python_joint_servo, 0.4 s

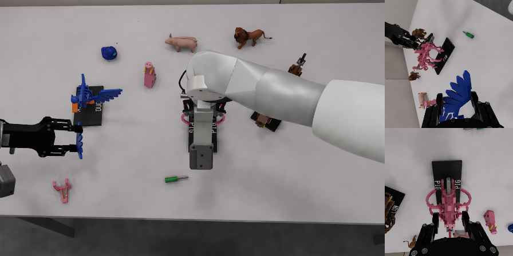R joints 110 12 -121 -79 -1 -24 58, 500 -33 152, 20 -1 -98, 4 100 0, 39. L joints -92 69 117 -68 -18 -68 -32, 450 251 152, 13 -85 -51, -51 38 -77, 47. Camera 156 -5 848, 41 0 -91, -3 -100 -1
right.servo_j([1.915, 0.209, -2.119, -1.386, -0.013, -0.423, 1.006])
right.gripper.move(0.039)
left.servo_j([-1.599, 1.203, 2.039, -1.184, -0.316, -1.189, -0.564])
left.gripper.move(0.047)

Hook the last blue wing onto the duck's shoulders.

left.servo_j([-1.257, 1.138, 1.606, -0.927, -0.779, -1.186, -0.990])
left.gripper.move(0.002)
